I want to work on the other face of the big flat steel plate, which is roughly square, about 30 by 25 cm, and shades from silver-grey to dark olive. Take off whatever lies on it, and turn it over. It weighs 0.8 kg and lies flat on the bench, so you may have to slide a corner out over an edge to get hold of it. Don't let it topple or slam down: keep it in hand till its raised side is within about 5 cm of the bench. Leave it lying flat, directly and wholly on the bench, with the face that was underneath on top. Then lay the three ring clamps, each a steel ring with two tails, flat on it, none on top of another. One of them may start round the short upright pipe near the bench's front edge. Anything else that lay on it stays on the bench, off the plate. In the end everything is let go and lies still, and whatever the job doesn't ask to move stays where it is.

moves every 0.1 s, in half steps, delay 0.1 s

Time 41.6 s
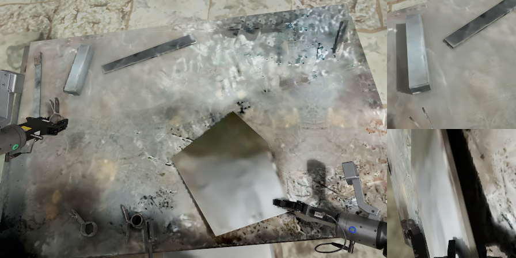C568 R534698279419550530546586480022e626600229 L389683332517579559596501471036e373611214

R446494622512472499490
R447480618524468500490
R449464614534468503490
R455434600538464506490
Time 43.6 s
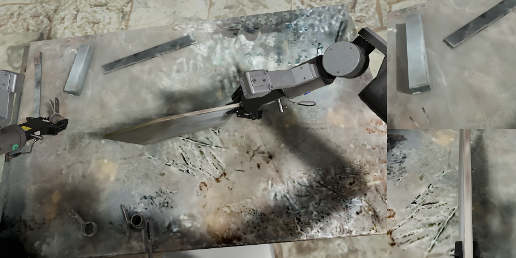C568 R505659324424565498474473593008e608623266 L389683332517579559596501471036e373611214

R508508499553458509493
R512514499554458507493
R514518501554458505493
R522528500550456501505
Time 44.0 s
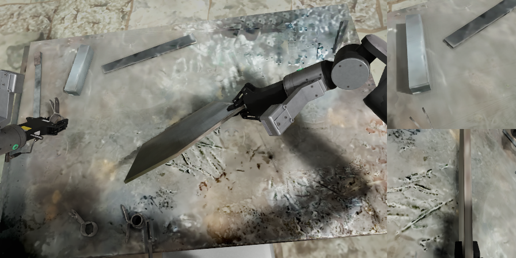C568 R507660324421561499451438561008e610624264 L389683332517579559596501471036e373611214

R528538499551456495500
R532554499549462489508
R534564497547466488500
R543586496533476491514
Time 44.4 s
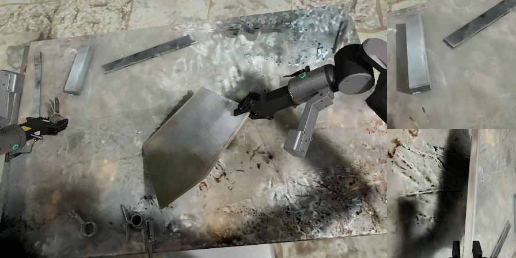C568 R513669325425566500435425510015e610627261 L389683332517579559596501471036e373611214

R545600492521486494496
R539598494506496499500
R531590495498502500493
R527584494494502497495
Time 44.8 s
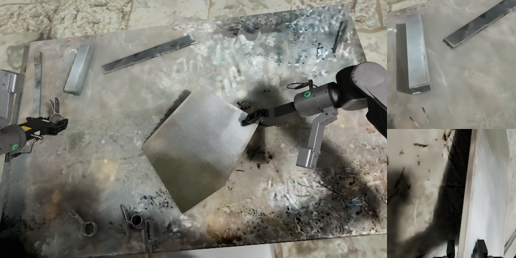C568 R519684325425567503433425498025e610632257 L389683332517579559596501471036e373611214

R521570494494502497494
R513552495496502498494
R508542497498502498493e498500502
R504530498498500500493e499494506
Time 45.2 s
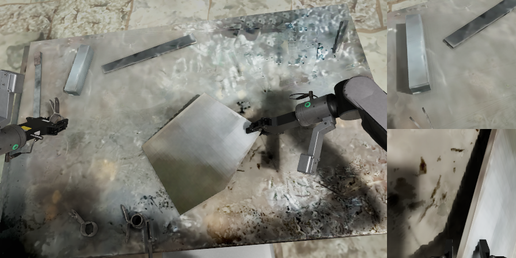C568 R522696324426567502433426500028e609637256 L389683332517579559596501471036e373611214

R508522499
R508512501
R506508501
R504506500
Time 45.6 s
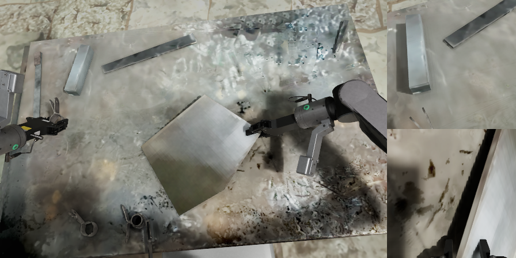C568 R523699324426567501433426500029e609636257 L389683332517579559596501471036e373611214

R504506498
R504506498
R504506500
R504504500
R504504500
hold
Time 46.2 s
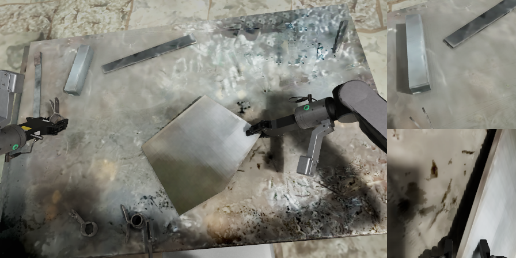C568 R523699324426567501433426500029e609636257 L389683332517579559596501471036e373611214

hold
R500500500500500496507
R500500500499500494500
R492494499499500494514
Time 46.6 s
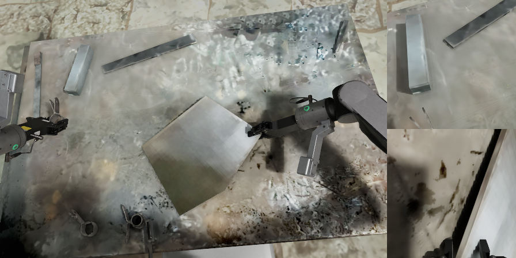C568 R525701324429570501430429501028e609636257 L389683332517579559596501471036e373611214

R488490503501500492506
R490490501501500494506e503480512
R496490500501500494500e505478511
R510490499
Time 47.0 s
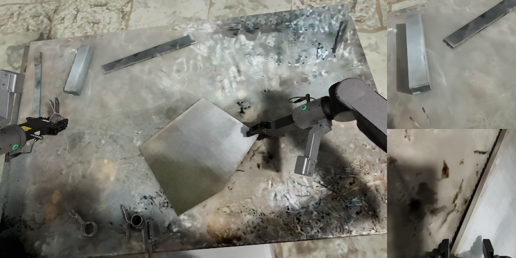C568 R525701324433574501426433502037e609634258 L389683332517579559596501471036e373611214

R522492500
R530496499
R530496499
R522496498
